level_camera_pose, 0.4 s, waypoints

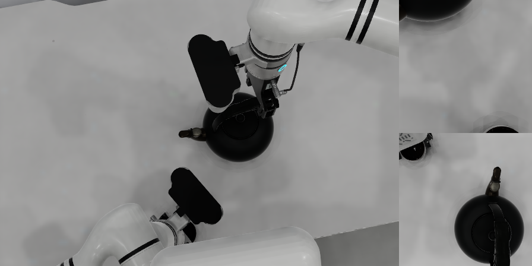R 95 818 287, 1 100 -1, -31 1 95, 48. L -32 996 76, 13 99 11, 65 0 -76, 61. Camera 1018, 0 96 26, 100 0 0
R524704322501600499469501595048 L492749269513599511565500424061

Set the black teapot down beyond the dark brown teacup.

R517713320500600500467500595047 L488737269513599511564501423062
